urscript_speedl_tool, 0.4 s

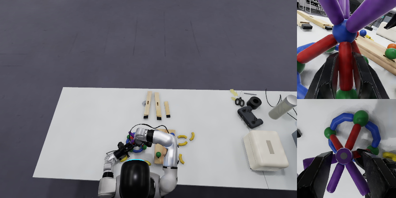R -50 1068 377, -1 96 29, -31 27 -91, 39. L -93 1132 381, 82 0 58, 54 -33 -77, 17. Camera 1184, 0 84 54, 100 0 0

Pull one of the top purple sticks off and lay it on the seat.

speedl(in_tool([0.000, 0.000, 0.000, 0.00, 0.00, 0.00]), a=5) # right
rq_move(140) # right
speedl(in_tool([0.000, 0.000, 0.000, 0.00, 0.00, 0.00]), a=5) # left
rq_move(255) # left
